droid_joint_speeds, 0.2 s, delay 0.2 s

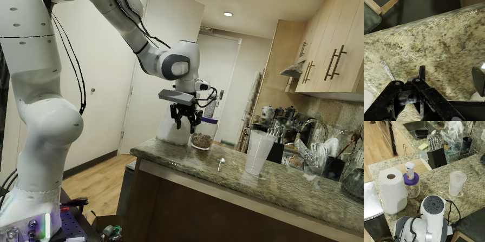R joints 0 -19 -4 -140 2 139 -18, 508 -28 141, 29 0 -96, -19 98 -5, 62. Camera -215 -656 352, 73 66 -19, 69 -69 23

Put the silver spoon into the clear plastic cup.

[0.15, 0.34, -0.35, 0.12, 0.51, 0.25, -0.89, 0.37]
